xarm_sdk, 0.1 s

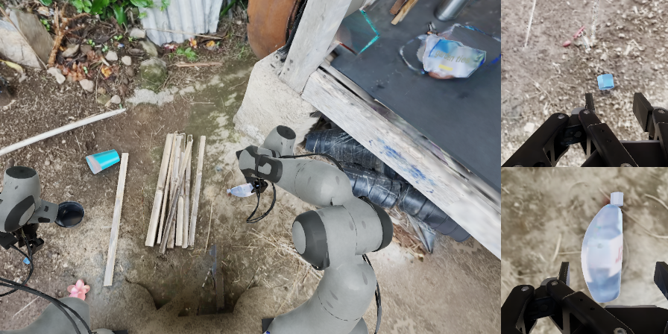R 556 -211 81, -6 21 -98, 96 26 0, 82. L 329 557 67, -38 24 -89, 64 76 -6, 43. Camera 5 11 1241, 47 -17 -87, -8 -98 15
right.set_servo_cartesian([556.0, -211.0, 81.4, 179.9, -12.6, 105.3])
right.set_gripper_position(794)
left.set_servo_cartesian([328.9, 557.2, 66.6, -176.1, -26.4, 138.1])
left.set_gripper_position(420)

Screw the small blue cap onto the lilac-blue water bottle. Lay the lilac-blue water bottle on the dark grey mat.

right.set_servo_cartesian([555.9, -210.9, 81.5, 179.8, -12.5, 105.4])
right.set_gripper_position(787)
left.set_servo_cartesian([333.1, 555.3, 64.3, -179.9, -29.3, 147.1])
left.set_gripper_position(430)
